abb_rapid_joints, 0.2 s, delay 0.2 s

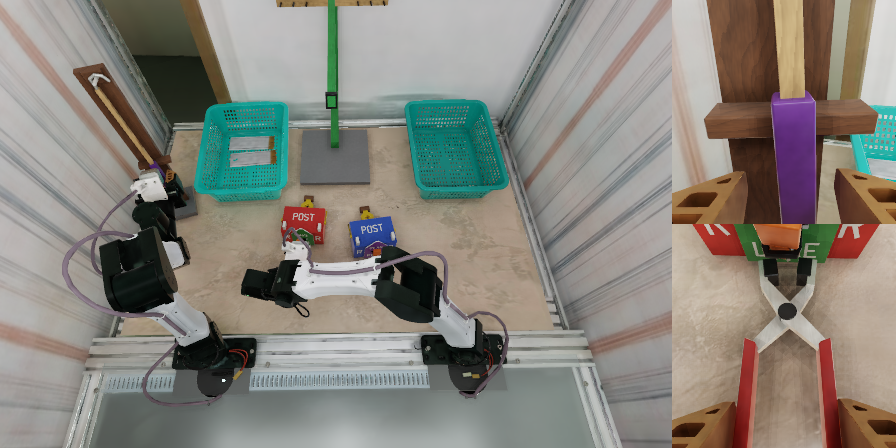R joints 78 124 93 -52 34 77, 189 100 45, 57 -3 -82, -4 -100 1, 48. L joints 23 94 28 69 9 -1, 411 458 185, 97 26 4, 26 -97 1, 42. Camera -172 -3 950, 49 0 -87, -1 -100 -1
T_ROB_R: MoveAbsJ [78.2,124.5,93.4,-52.1,34.3,77.2], vmax, fine, tool0;
T_ROB_R: g_MoveTo 48.3;
T_ROB_L: MoveAbsJ [23.3,94.3,28.4,69.1,8.7,-1.2], vmax, fine, tool0;
T_ROB_L: g_MoveTo 41.8;

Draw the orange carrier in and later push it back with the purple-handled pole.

T_ROB_R: MoveAbsJ [78.8,124.6,94.0,-52.8,34.0,78.0], vmax, fine, tool0;
T_ROB_R: g_MoveTo 47.6;
T_ROB_L: MoveAbsJ [22.9,95.5,28.7,70.5,8.5,-0.9], vmax, fine, tool0;
T_ROB_L: g_MoveTo 0.0;
